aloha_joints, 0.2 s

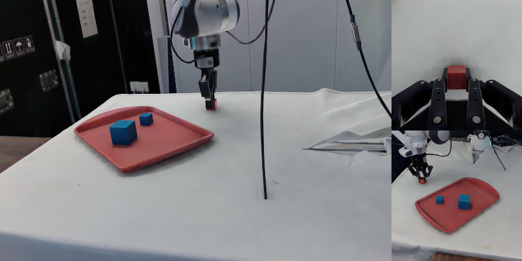R joints -3 39 -27 -111 28 143 -49, 533 -304 21, 0 0 -100, 1 -100 0, 29. Camera 245 758 382, 29 -88 -38, -96 -27 -10
[-0.060, 0.673, -0.463, -1.944, 0.492, 2.502, -0.859, 0.33]

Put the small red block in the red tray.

[-0.037, 0.631, -0.485, -1.958, 0.466, 2.475, -0.836, 0.00]
